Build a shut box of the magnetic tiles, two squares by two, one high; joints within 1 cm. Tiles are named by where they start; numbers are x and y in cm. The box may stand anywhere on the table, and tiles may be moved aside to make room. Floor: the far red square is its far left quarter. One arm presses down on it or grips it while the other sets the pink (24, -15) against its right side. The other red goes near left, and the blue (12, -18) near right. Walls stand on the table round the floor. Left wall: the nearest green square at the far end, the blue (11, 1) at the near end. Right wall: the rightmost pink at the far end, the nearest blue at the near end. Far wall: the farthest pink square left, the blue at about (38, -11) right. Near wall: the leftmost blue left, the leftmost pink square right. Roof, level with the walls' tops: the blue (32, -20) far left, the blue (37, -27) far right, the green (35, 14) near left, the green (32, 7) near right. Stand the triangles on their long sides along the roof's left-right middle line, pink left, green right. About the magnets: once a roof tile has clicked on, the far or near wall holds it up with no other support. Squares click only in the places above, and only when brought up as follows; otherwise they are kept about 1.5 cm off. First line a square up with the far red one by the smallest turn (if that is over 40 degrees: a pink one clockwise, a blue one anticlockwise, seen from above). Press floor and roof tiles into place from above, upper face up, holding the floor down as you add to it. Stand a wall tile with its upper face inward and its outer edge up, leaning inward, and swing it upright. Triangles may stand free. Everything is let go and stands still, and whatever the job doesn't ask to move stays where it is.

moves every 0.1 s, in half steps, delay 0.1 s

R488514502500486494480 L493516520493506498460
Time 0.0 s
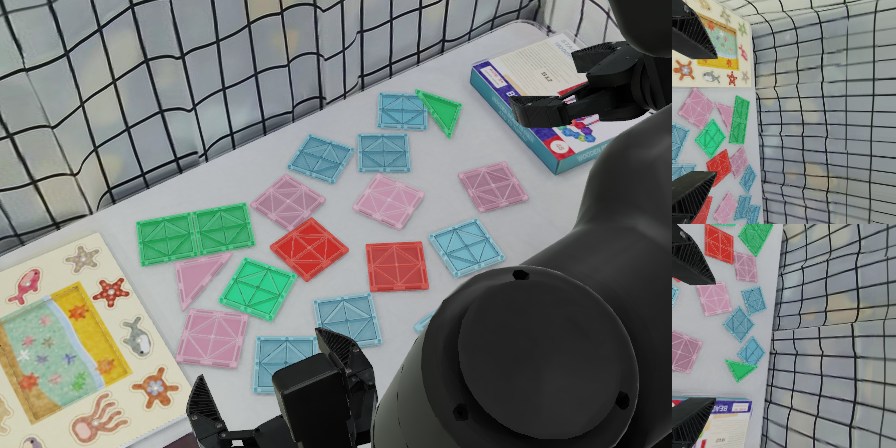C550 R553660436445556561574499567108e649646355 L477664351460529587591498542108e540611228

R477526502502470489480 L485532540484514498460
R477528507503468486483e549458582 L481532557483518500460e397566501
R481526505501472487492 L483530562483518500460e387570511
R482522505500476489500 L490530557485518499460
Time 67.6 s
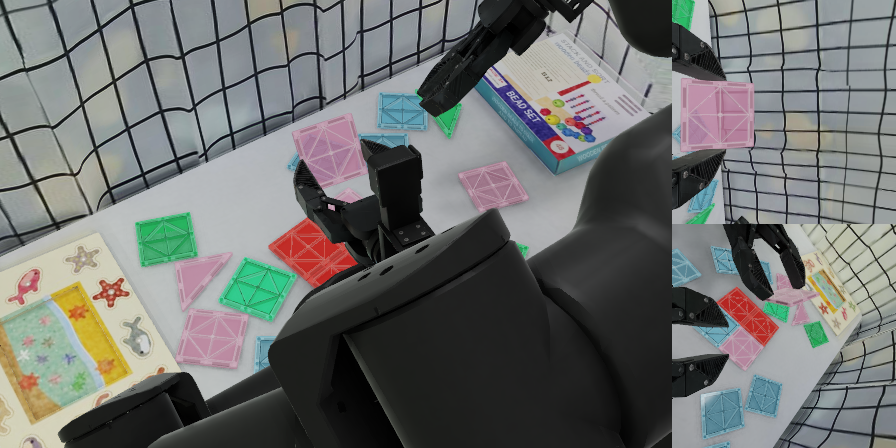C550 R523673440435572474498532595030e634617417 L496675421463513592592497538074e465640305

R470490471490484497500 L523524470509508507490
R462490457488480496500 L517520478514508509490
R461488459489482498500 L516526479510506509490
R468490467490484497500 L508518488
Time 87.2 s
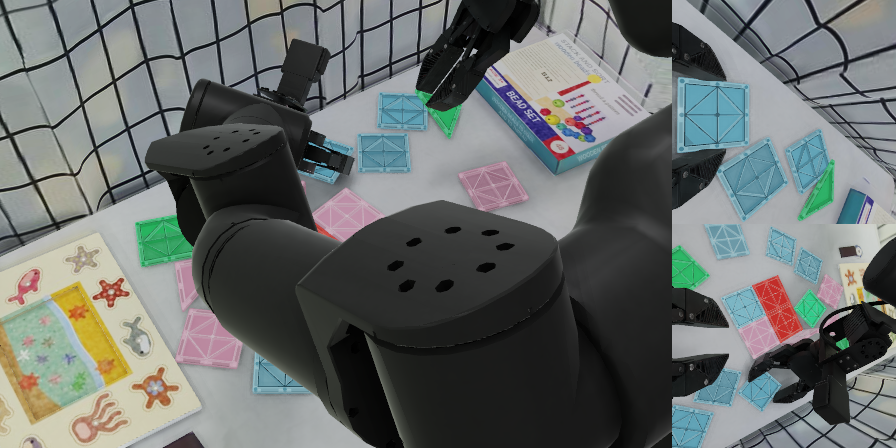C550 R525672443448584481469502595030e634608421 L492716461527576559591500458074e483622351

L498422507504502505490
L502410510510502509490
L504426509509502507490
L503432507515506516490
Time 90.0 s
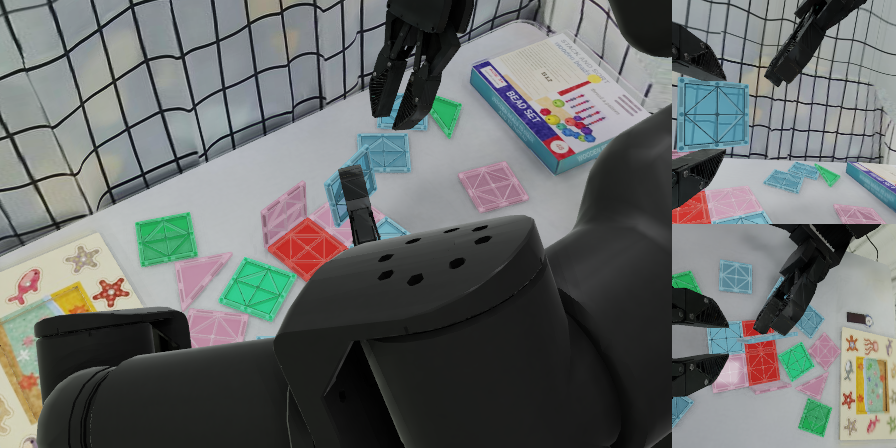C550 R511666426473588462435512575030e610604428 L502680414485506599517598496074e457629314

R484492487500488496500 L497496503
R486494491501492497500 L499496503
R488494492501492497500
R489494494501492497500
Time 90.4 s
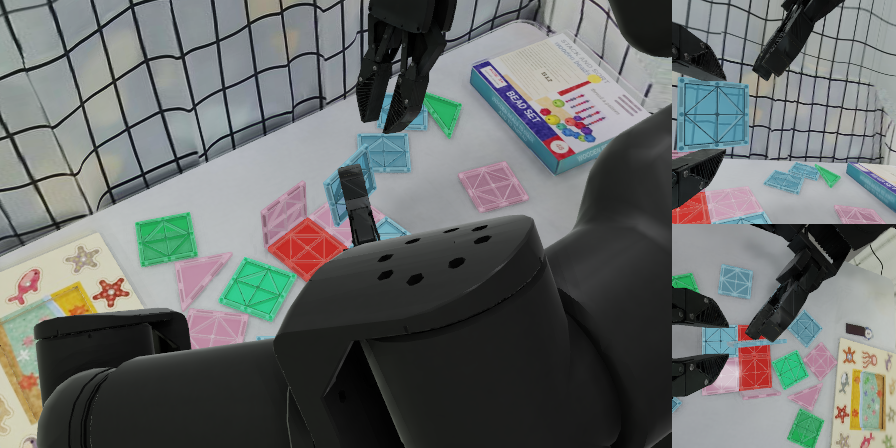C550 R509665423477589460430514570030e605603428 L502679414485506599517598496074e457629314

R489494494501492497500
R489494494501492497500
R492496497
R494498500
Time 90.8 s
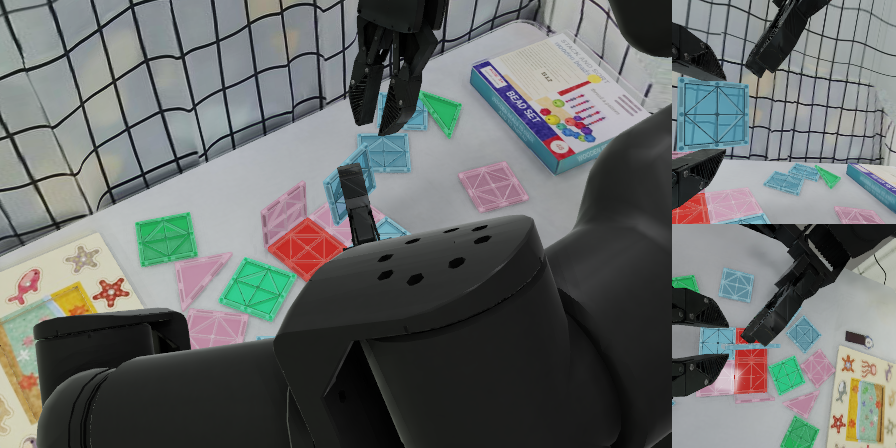C550 R507664421482589459426515566030e602602428 L502679414485506599517598497074e457629314

hold
hold
hold
hold
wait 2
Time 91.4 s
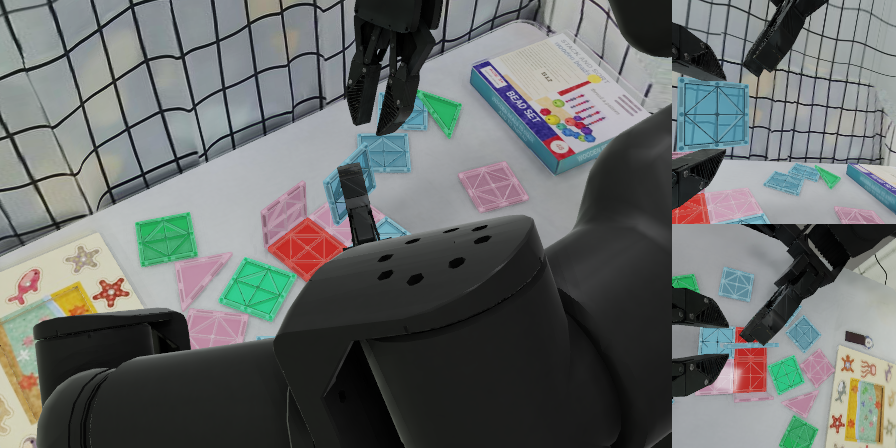C550 R506664421482589459426515566030e601602428 L502679414485506599517598497074e457629314

hold
R496520491
R491540482
R492554473
R492556473
R496536484497498499470
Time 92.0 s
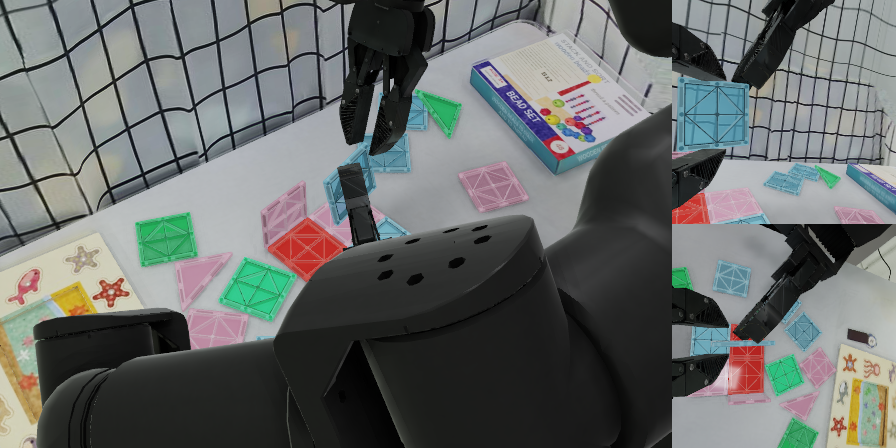C550 R505669419482590460426514566030e600604428 L502679414485506599517598497074e457629314

R501516491497498499470
R502502499500500500479
R500502500500502500495
R500502500500502500495
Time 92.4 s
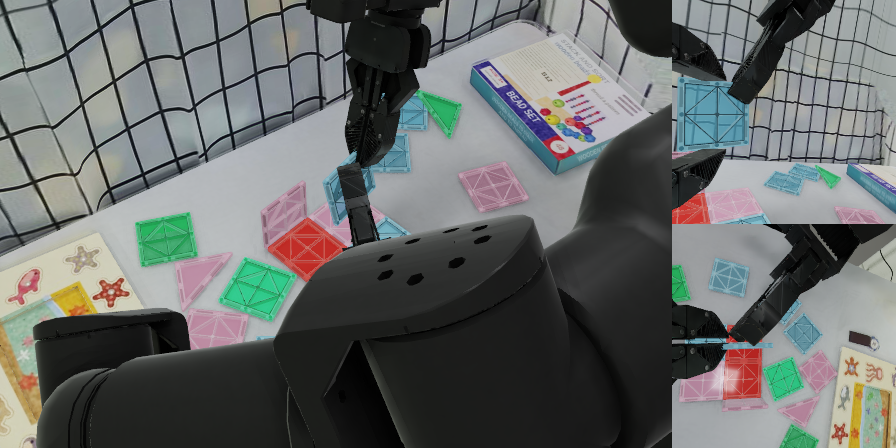C550 R504674417482589459426515565006e599606427 L502679414485506599517598497074e457629314

R500502500500500500495
L502500499500502500515
L500500500500502500515
L500500500500500500512
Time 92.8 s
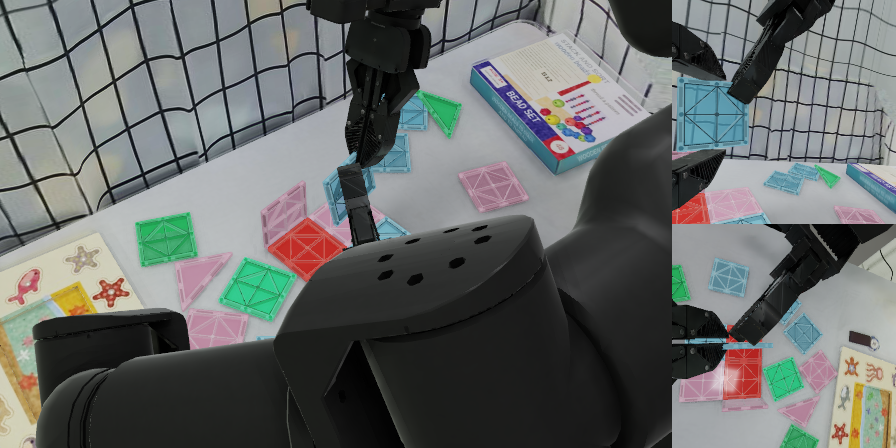C550 R504674417482589459426515565006e599606427 L502679414486506599517598497078e457629314

L498502501498500501506
hold
hold
hold
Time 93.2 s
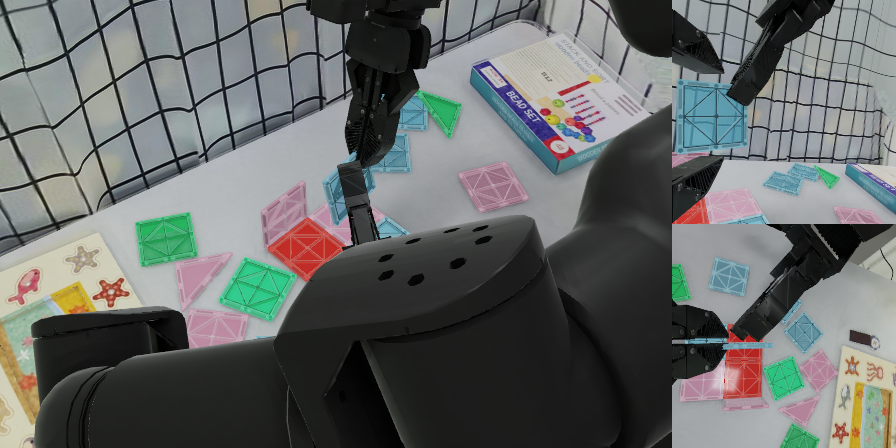C550 R504674417482589459426515565006e599606427 L502679414486506599517598496087e457629314

hold
L509500479499500498500
L519496461498500494500
R501512513509502512495 L514504458492500479500
R501526525517502521495 L500506468488500468500
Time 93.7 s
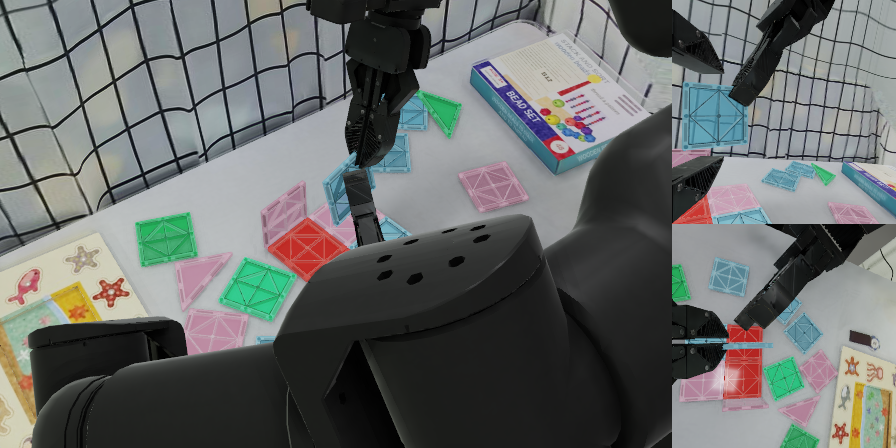C550 R504674418481590460425513565006e600607427 L504679410486508599521598495087e456629311

R510534531518502525495 L479506489489500466460
R509534529519500527495 L468506506489500466460
R510536531519500527495 L460506518490498468460
R509536529519502527495 L459504520490498468460
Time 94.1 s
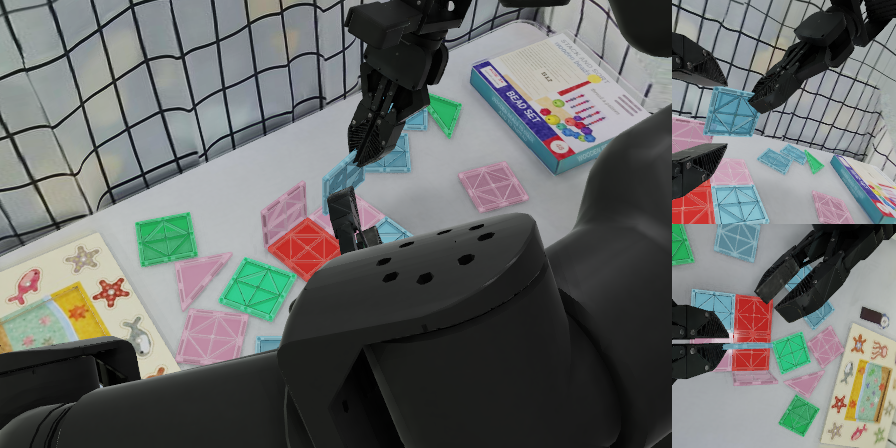C550 R504680424463589473426489566006e611611425 L501682407491521597545588485057e451624304

R509536529519502527495 L459506522490500468460
R509536529519500527495 L457504523490498468460
R511540528518502525495 L458504525490498468473e490484469
R510542526520502524495 L461504526490500468488e492488473
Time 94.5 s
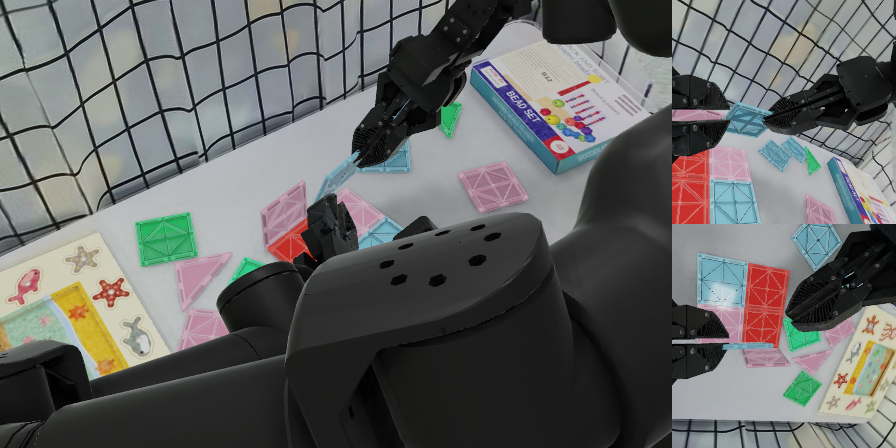C550 R504686430447583485430467563006e622614423 L496684410497530595563575478012e447619299

R510546522520502524495 L459508522488498468500
R511550517518502525495 L461508521488498468500
R512554508513502517495 L460504524490498468500
R511554502508500510495 L457506523490498468500
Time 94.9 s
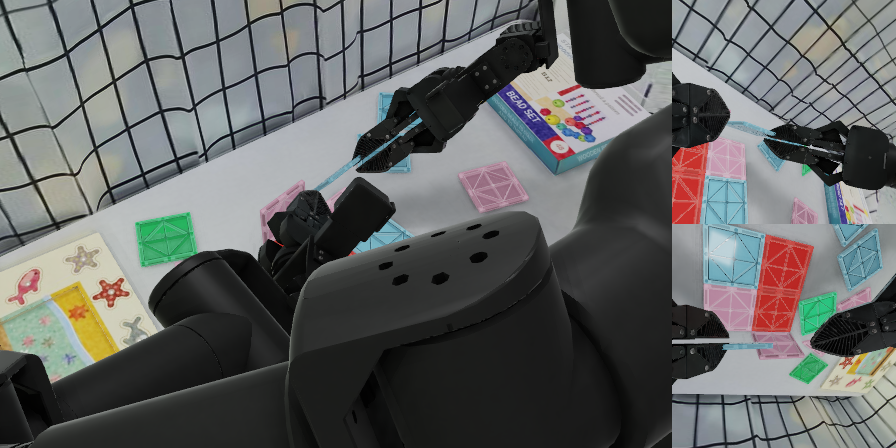C550 R504694436430571499441443557006e629618418 L489687415507540591581551471000e446616295

R504530499 L458508525490498468500
R504514499 L460508524490498468500
L462510523490498468500
L466512522490500469500
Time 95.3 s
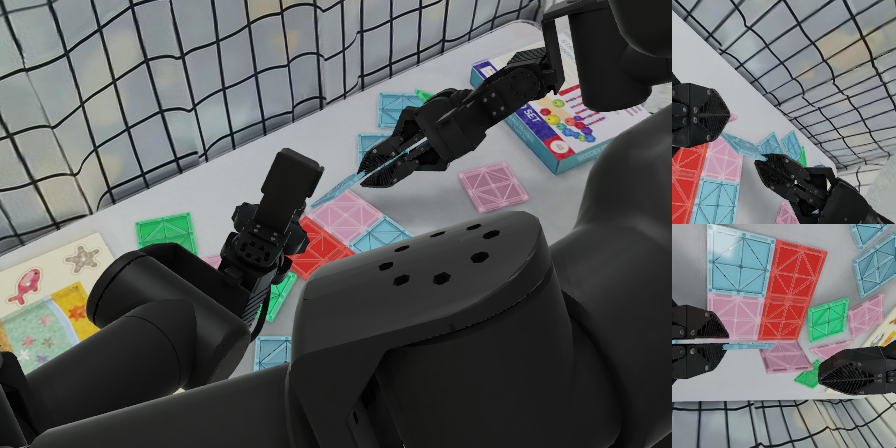C550 R505700436428569500442440556006e629621417 L482689419518545587591527468000e445615294

L475508514494500483500
L482510509494498485500
L490514508493500481500e508516503
L487516509494500483500
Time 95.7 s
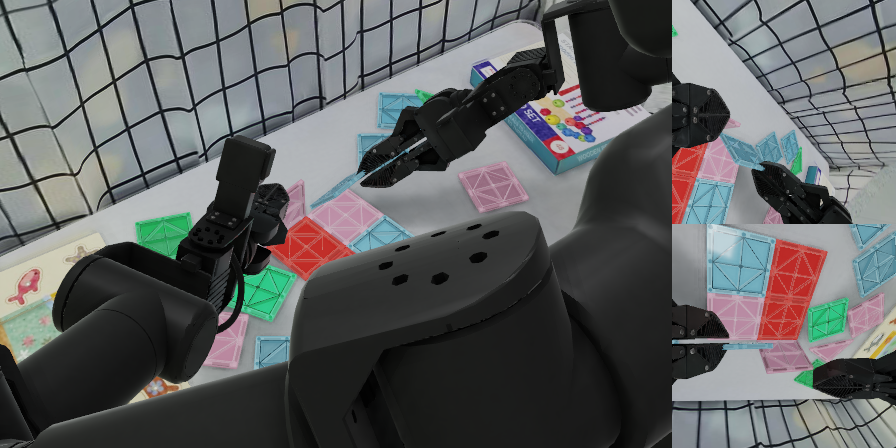C550 R505700436428569500443440555006e629621417 L479691421524547585593512467000e445615296

L488514507495498487500
L493512505499498492500
L497512503
L500514500499500496500
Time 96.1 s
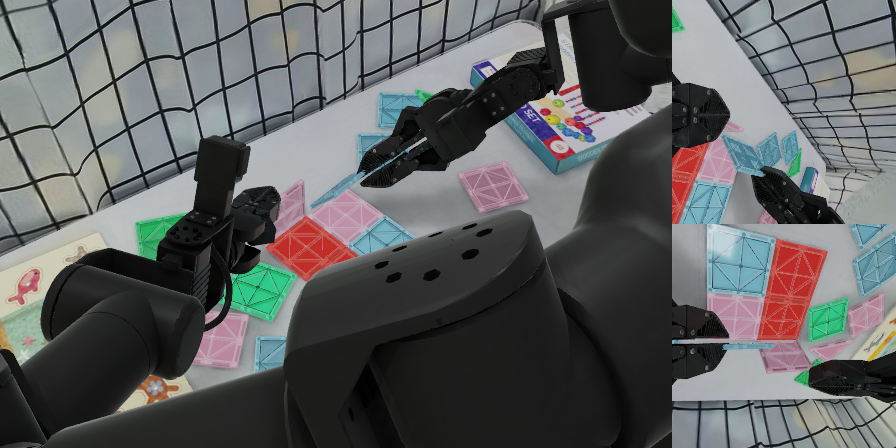C550 R505700436428569500443440555006e629621417 L477694422529547584594502467000e447618297

L500514500
L501508502
L500504500
L499504498
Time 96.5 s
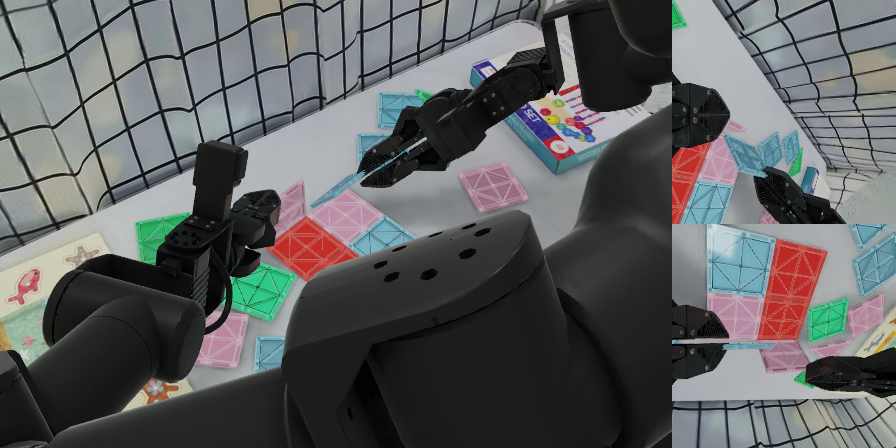C550 R505700436428569500443440555006e629621417 L477696422529546584594501467000e447619298

L499504498
L499504498
L499504498
L499504498
L499504498
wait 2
R499504503
R495510504
R492514507
R490516508
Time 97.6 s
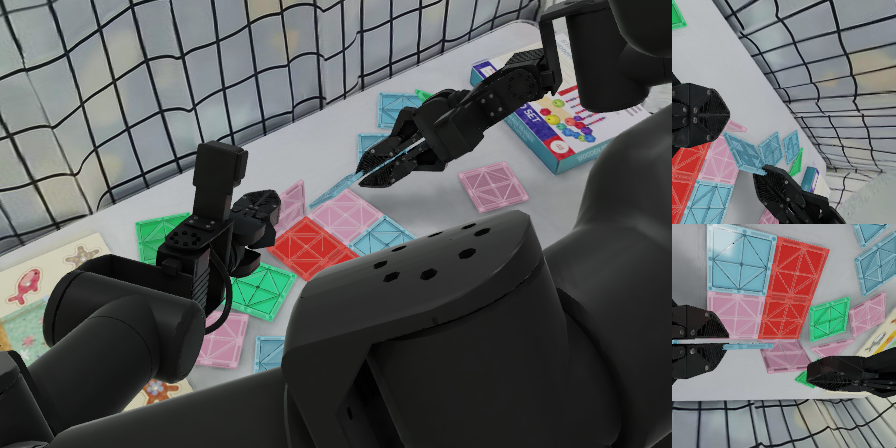C550 R504701437428569500443440555006e628621417 L477696422529546584594501467000e447619298

R492514507
R493512505
R494512502
R498508501
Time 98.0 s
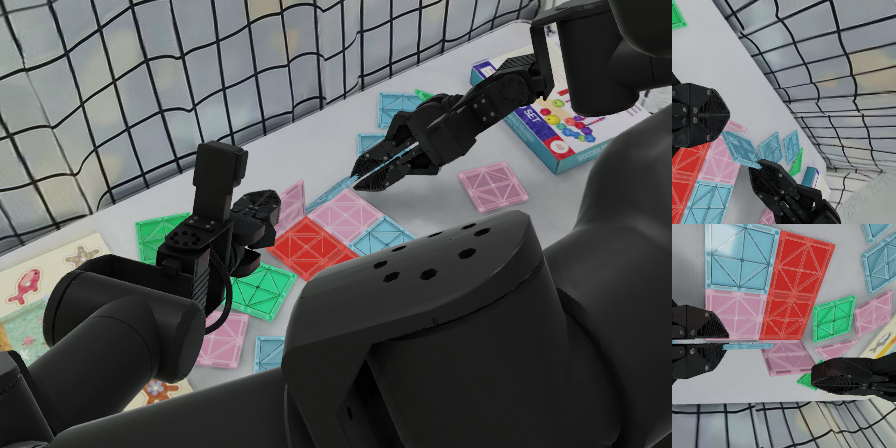C550 R503703438428569500443440555006e626623417 L477696422529546584594501467000e447619298

R501506502
R501508502
R500506500
R499504496
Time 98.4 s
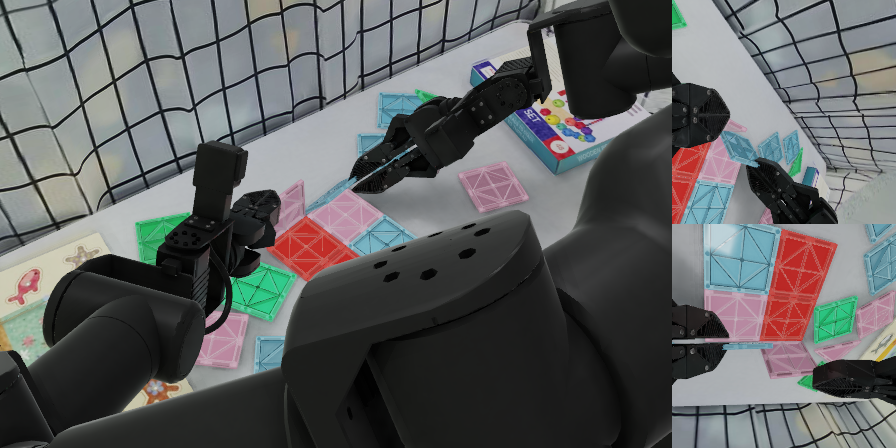C550 R502705438428569500443440555006e625623417 L477696422529546584594501467000e447619298

R499504496
R499502498
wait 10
R498498501490500491495
R495494504482500481495
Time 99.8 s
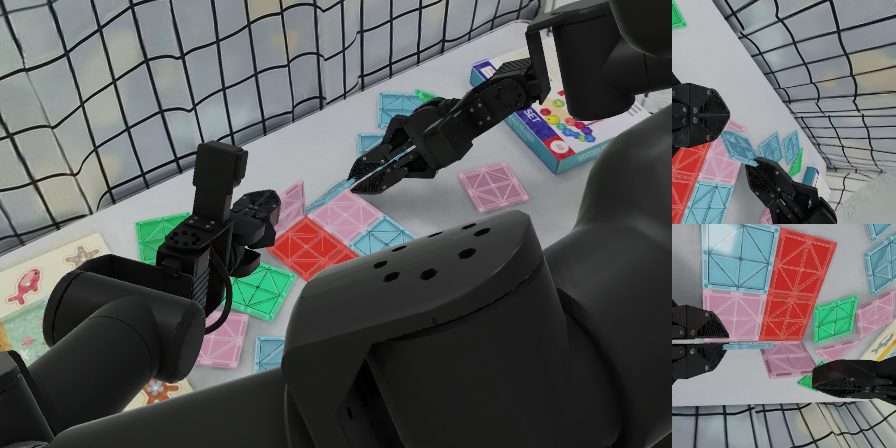C550 R502705438428570500442441556006e624623417 L477696422529546584594501467000e447619298

R490492508479498478495
R489494511479498478495
R489494511481500477495
R489494511481500477495
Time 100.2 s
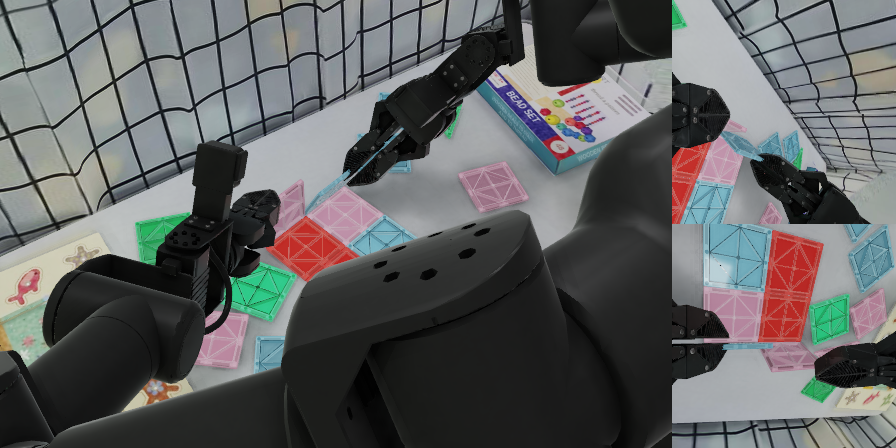C550 R500703439440579488434460563006e617622419 L477696422529546584594501467000e447619298

R487496511481500479495
R487496511479500480495
R492498507489500487495
R492498507489500489495 L502502499
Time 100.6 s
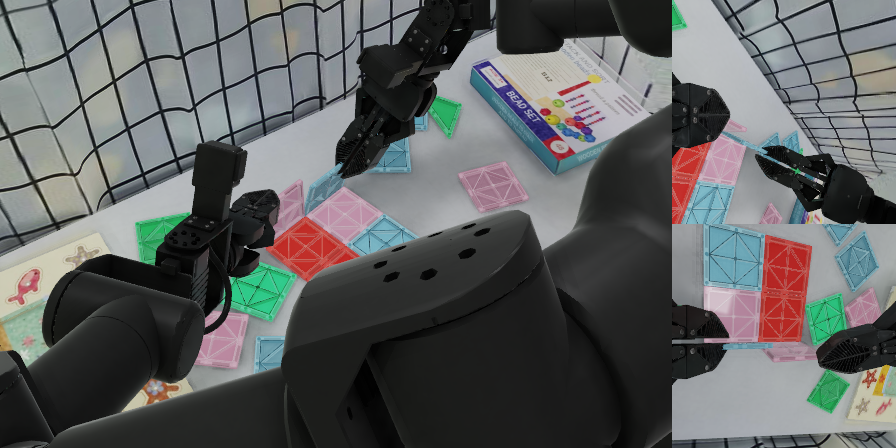C550 R499702440451584477430477568006e607620421 L477696422529546584594501467000e447619298

R490498508485500484495 L504502499
R490498508488500485495 L504504499
R490500508488500485495 L502502499
R491500510483500483495 L504502499
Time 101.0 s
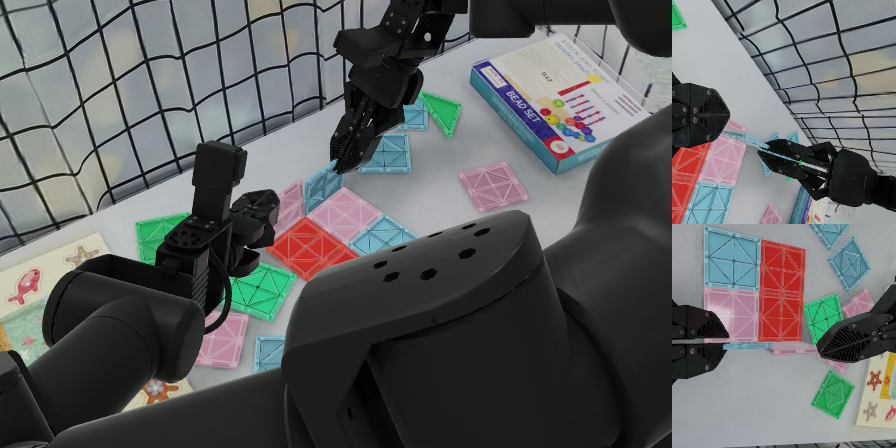C550 R497702442460586469428492569006e596619421 L476696423529546584594501467000e447619298

R492500507489500487495 L504502499
R495500504 L501502497
L503502497
L502502499
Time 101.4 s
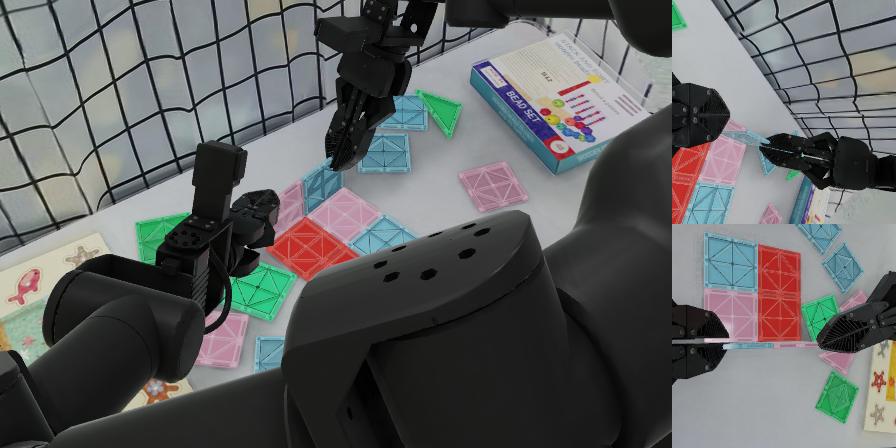C550 R497702443466586463428502570006e587617420 L477696423529546584594501467000e447619298

L502502499
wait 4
L502490499
L502478499
R504500499501502502495 L500466500
R508500499501506502495 L498458505
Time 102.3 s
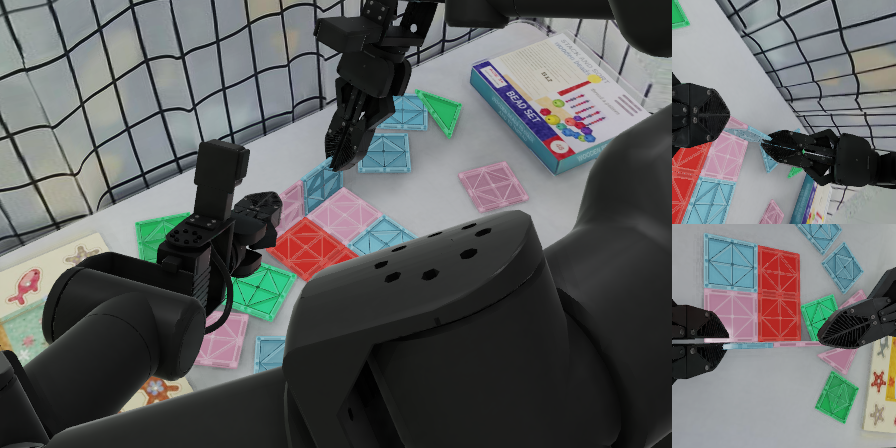C550 R496702443466586463428502570006e587617420 L477695421529548583594500466000e447619297

R508500499 L497466508
R512500498500508500495 L495476510
R516500496500512500494 L495484508
R516502496500510500494 L497486508
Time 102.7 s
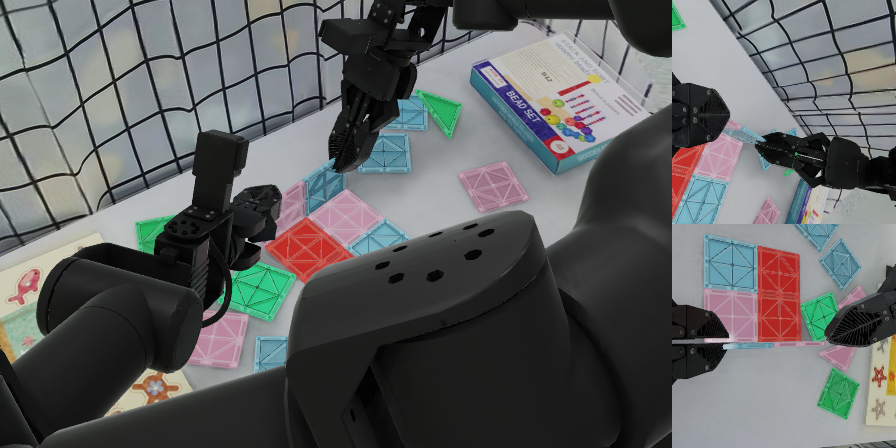C550 R498702442463586465432501573006e592618421 L477692421530548583594500466000e446617296

R514500497500508500495 L497486508
R516500496500510500495 L497486508
R515500499500510500495 L497488508
R513500499500508500495 L500492504
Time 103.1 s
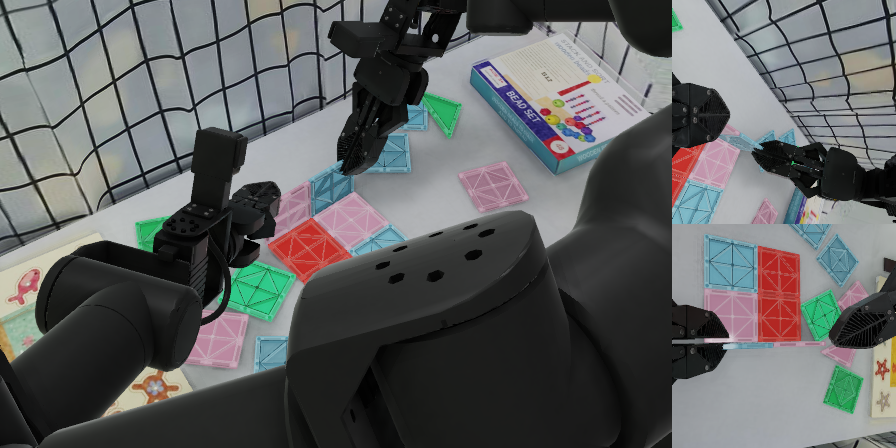C550 R500702441461586467437501578006e598618421 L477691422529547583594500466000e446616296

R511500500500506500495 L499496503
R509500501
R505500502
hold
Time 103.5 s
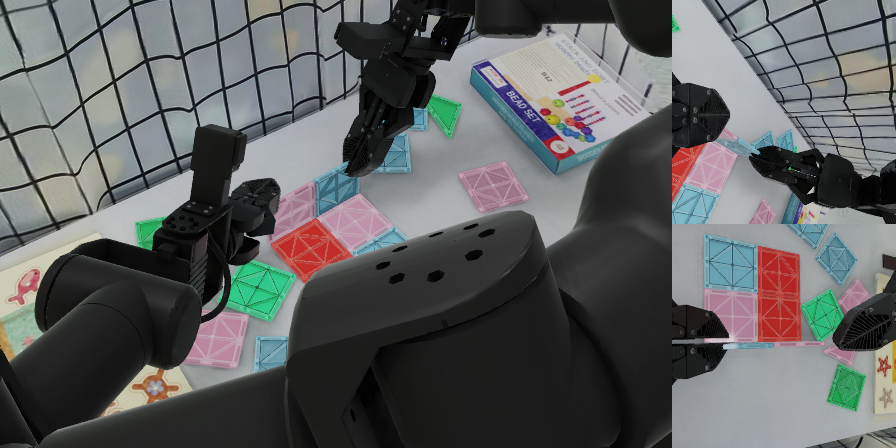C550 R502702440460586469440501580006e601619422 L477690422529547583594500467000e446616296

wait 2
R501500502502502499517 L502486495504500509500
R501500502502500499517 L503474492508500521500
R507482508501504502514 L512476482511502528500
R514464514499510503505 L518486474512504532500
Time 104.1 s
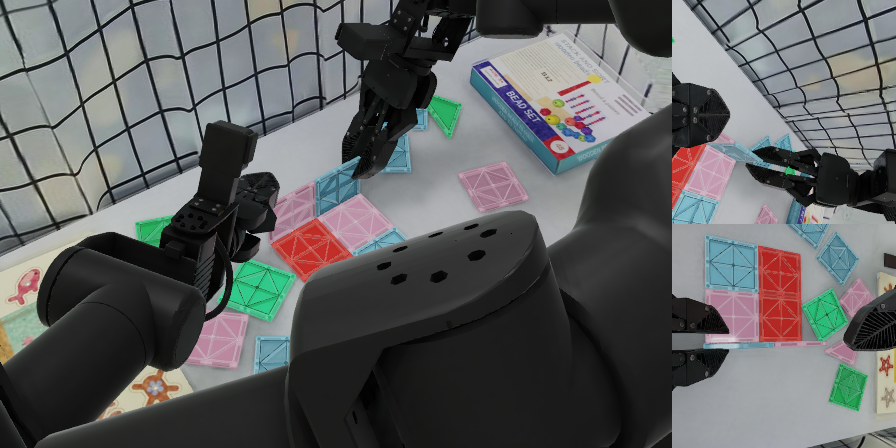C550 R503702440460586469441501580018e603619422 L476686422524546586594512467000e445615294

R519462516498524507500 L519494467513504534530
R518470512500534511500 L519498467513502534530
R527482504498536511540 L522500464513502534525
R530488501498536511540 L522500464513502534510
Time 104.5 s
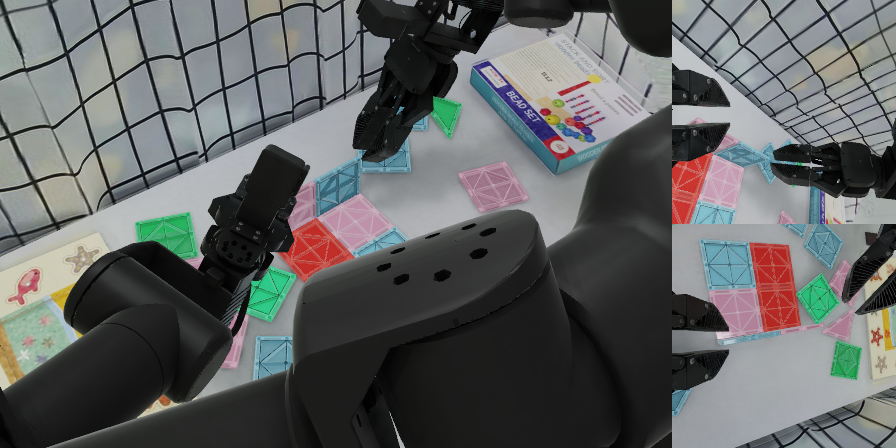C550 R506697444452584476454500589021e611618422 L478684417515542590588535469019e444613290

R535494502498536511540 L521502464513502534500
R533498498498536511539 L521502466512502532500
R535502497495536510528 L522502464512502532500e509514479
R535502497495536510517 L521500464513502534500e509516479
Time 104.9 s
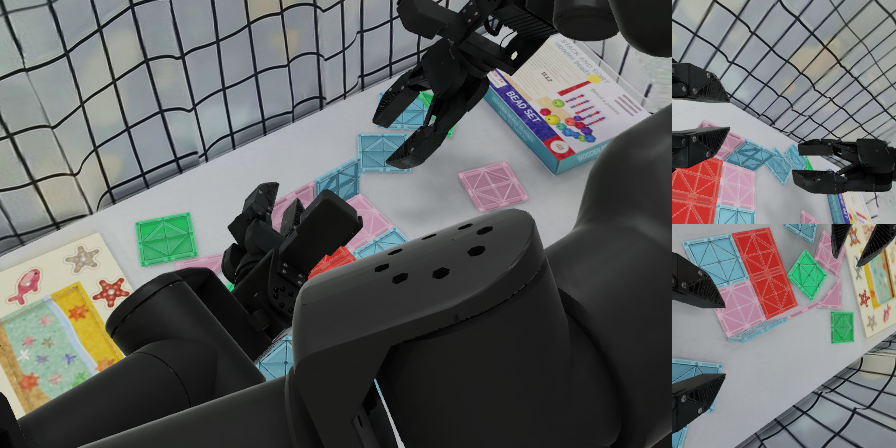C550 R513695445439579491483498599076e626621418 L482682411505533594574562474028e445614287

R536504499497536510506 L521500464513500534500
R535506497497536510500 L521498466513502534500
R535510495497536508500 L523500465512502532500
R535510495496536506500 L521498466512502532500
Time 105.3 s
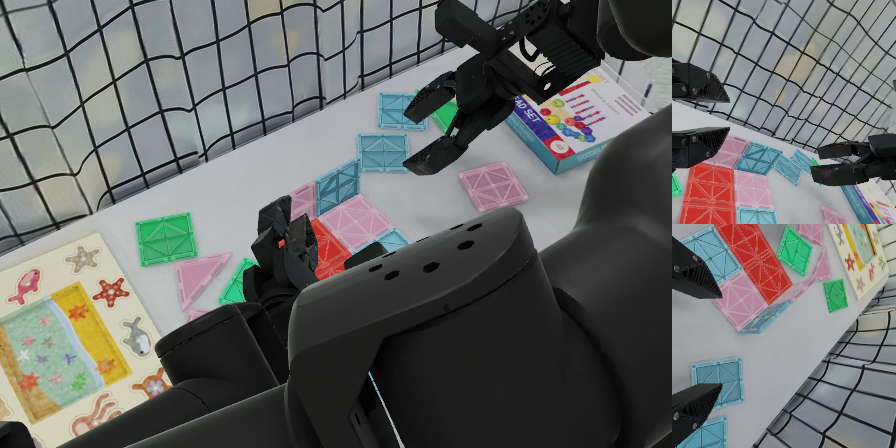C550 R520696446434574507510500599088e636624412 L484680404498523597555581482028e447616284

R535508495490532495500 L524500467513502534500
R535508495486530486500e492524484 L524500467513502534500
R527502503485530484500e476530488 L525500465512502532500
R525502497483530485500 L523500465513502534500
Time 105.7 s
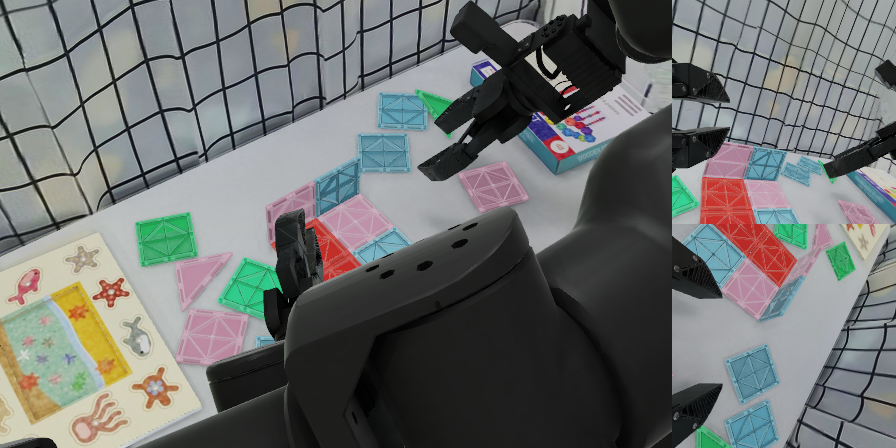C550 R528699445441579517534505594088e639628407 L487679399494512599533594491028e448619284

R527502503485530482500 L517504478505502519500
R527502503485530482500 L511508489e507508491
R526502505485530484500 L503500497e505504492
R526500507485530484500
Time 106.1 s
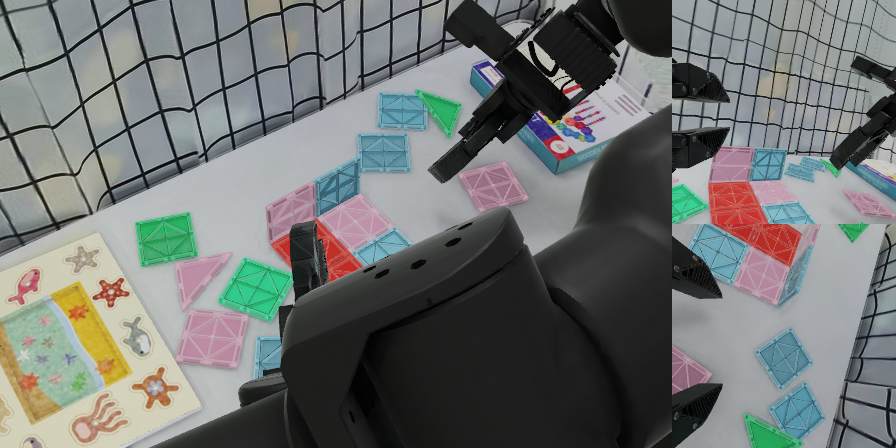C550 R534701444455588518552510585088e633633405 L489679395494507600521598494028e449622283

R527502504485530484500
R526502505485530484500e476500509
R527504504485530482500e482492515
R531506507487528482500
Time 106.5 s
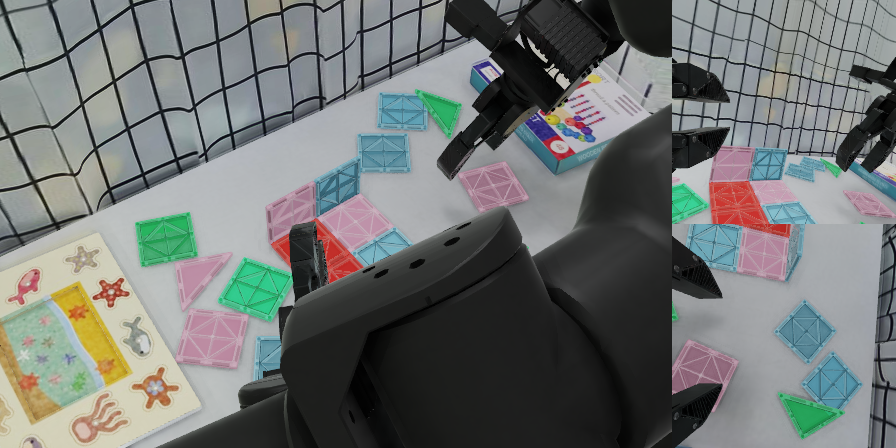C550 R540702444470594516571511569088e627637405 L489679395494507600522597494028e450622283

R529508504485528482500
R529508502485530482500
R524508501485528484500
R517506500489522487500e498478522
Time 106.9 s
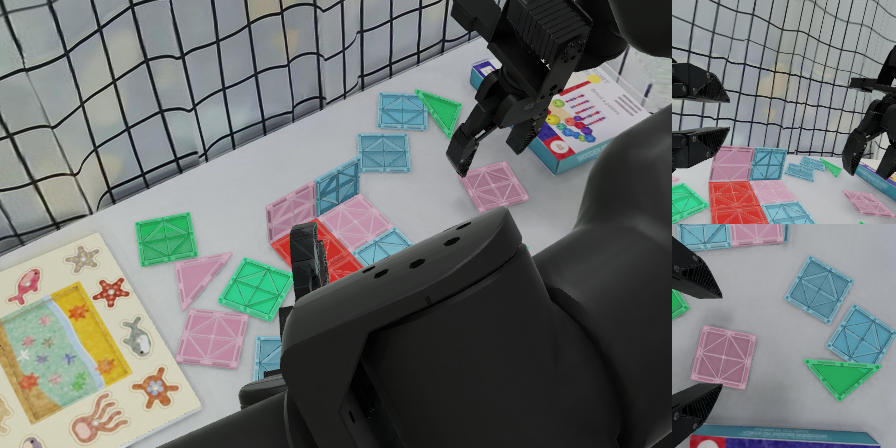C550 R548705445488599508587506549088e623636407 L489679395494507600522597494028e450622283

R513506501491516488500e502472527
R512500508497506493500
R504502505499504496500
R501506504499506496500
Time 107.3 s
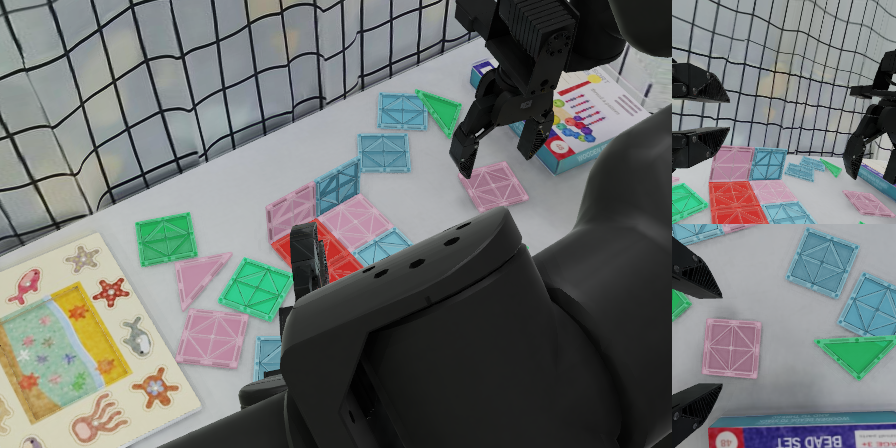C550 R551706445495600503592503539088e623633410 L489679395494507600522597494028e450622283

R501510502496508495500e497478520
R499510498496508495500e499472524
R507506508499506492500
hold
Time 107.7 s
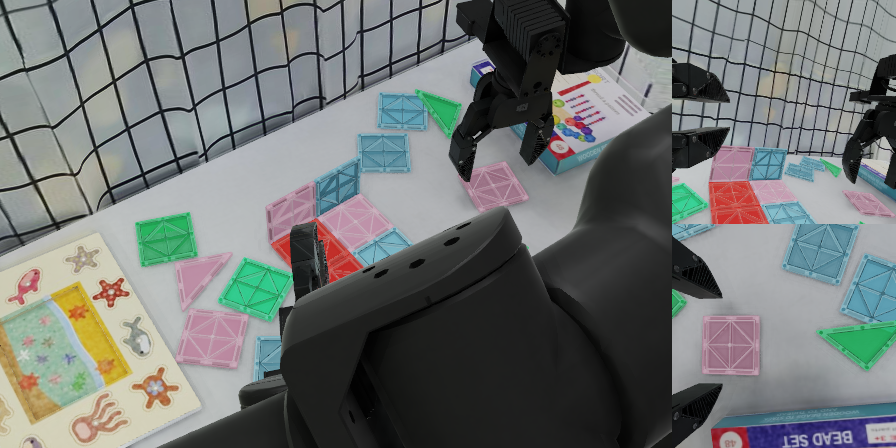C550 R552708445498600501594501534088e623630412 L489679395494507600522597494028e450622283

R494498502
R494496502
R496496501
R496496501
R496496501
R496496501
R497498499
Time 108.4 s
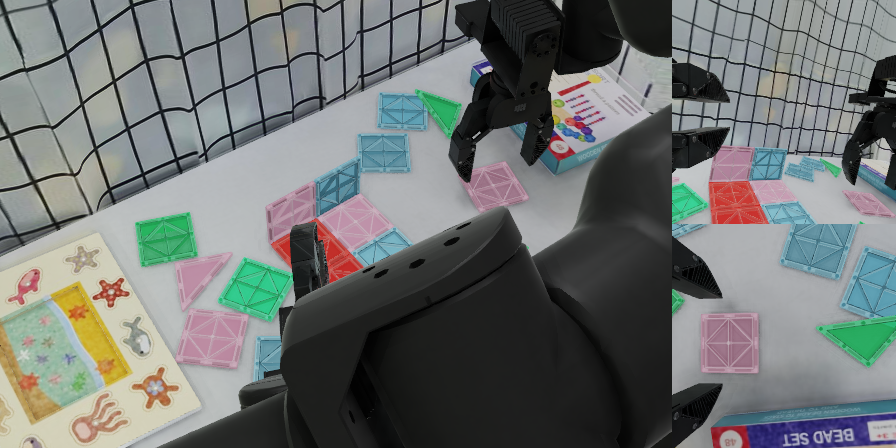C550 R552709445500600500595500532088e622630413 L489679395494507600522597494028e450622283

R497498499
hold
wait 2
R500516500
R498528501
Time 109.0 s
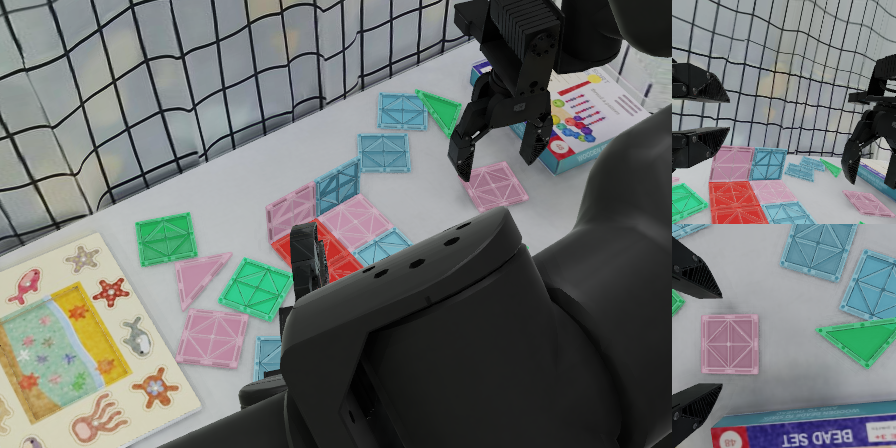C550 R552709445500600500595500533088e622630413 L489679395494507600522597494028e450622283

R502530499
R501526497e498492507
R502516499e504486511
R506510504
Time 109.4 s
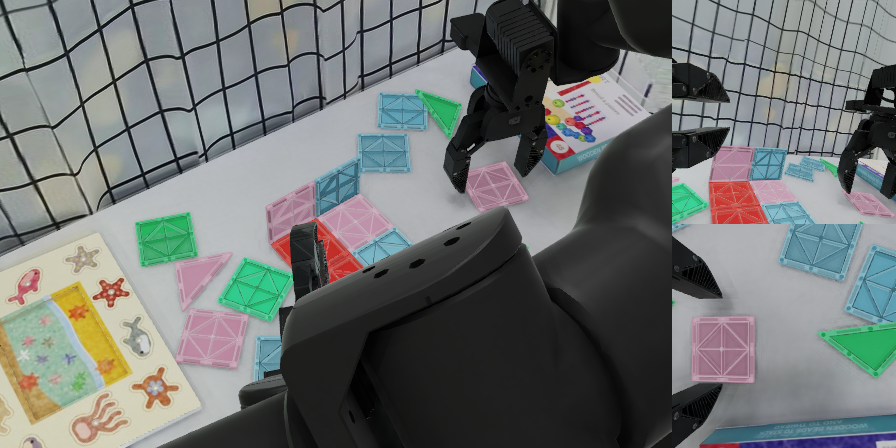C550 R551714444499600500594501533088e620630413 L489679395494507600522597494028e450622283

R504510505
R503516503
R503516501
R502516499
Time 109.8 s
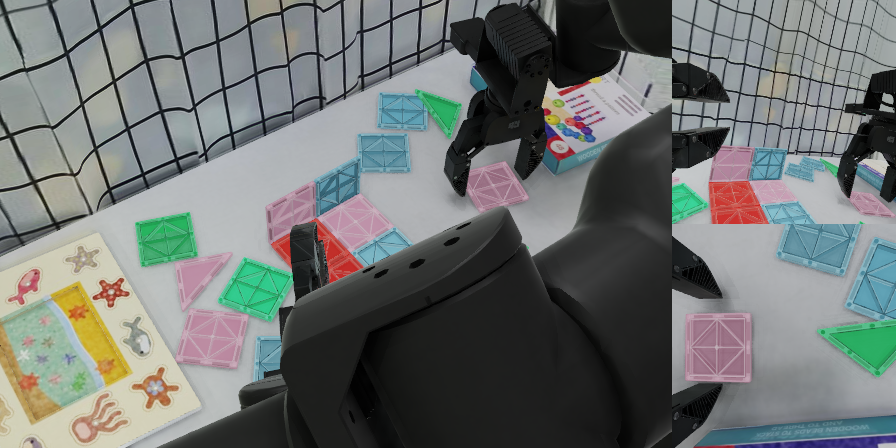C550 R551716445500600500594500533088e620629414 L489679395494507600522597494028e450622283

R502512499
R502508499e503490507
R504506500e503490507
R507500506502500499478
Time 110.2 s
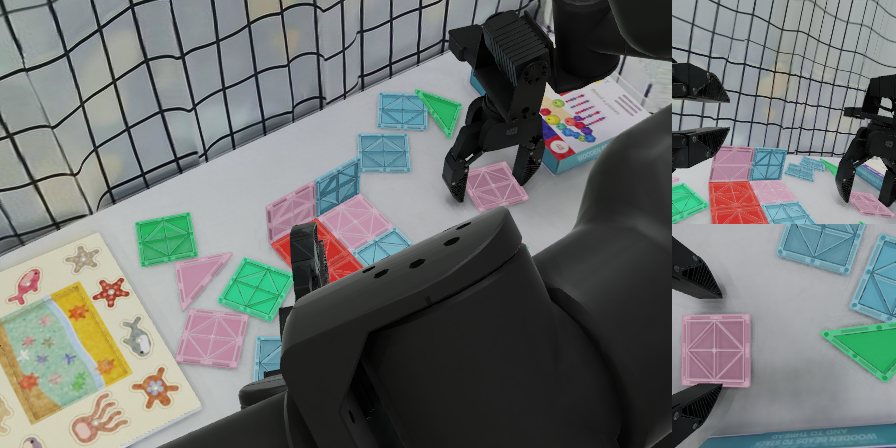C550 R551718444499600500594501533088e620629414 L489679395494507600522597494028e450622283

R501500504500502500478
R501500502500502500482
R501500502500502500492
R503500501500500500492
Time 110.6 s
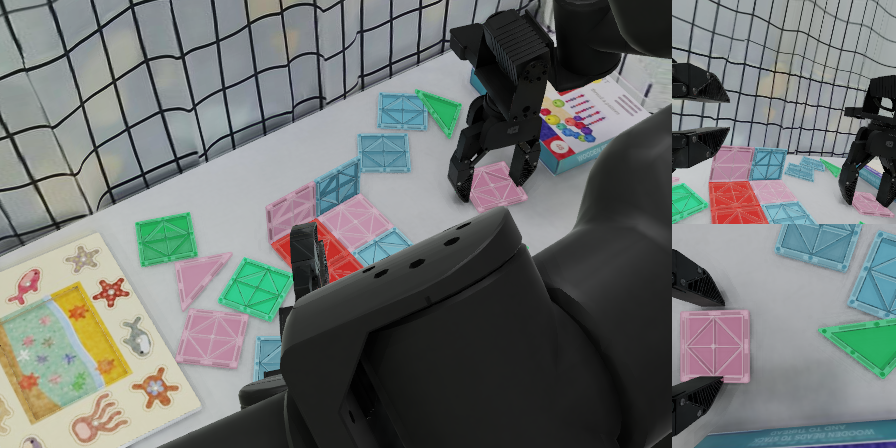C550 R551718445500600500595500532074e620628414 L489679395494507600522597494028e450622283

R502500499500500500492
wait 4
R500474500500502500490
R500448500500506500490
R483436494501516502490
R471436486501526502490
